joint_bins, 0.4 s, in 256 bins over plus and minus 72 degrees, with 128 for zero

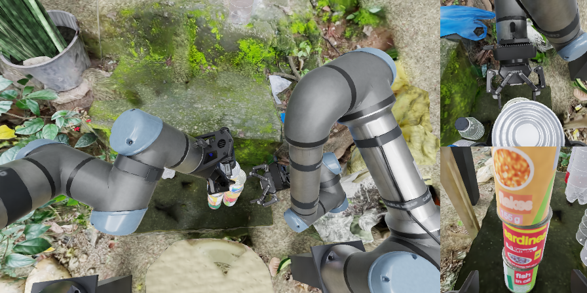R joints -64 -156 -145 57 140 -57, 293 -164 122, -6 82 -57, 100 8 1, 87. L joints -118 -91 -131 -30 60 56, 288 -73 367, 1 -57 -82, -100 0 -1, 55. Camera 106 1 913, 43 -9 -90, -11 -99 5

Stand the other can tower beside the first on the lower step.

128 128 128 128 128 128 255 128 128 128 128 128 128 232
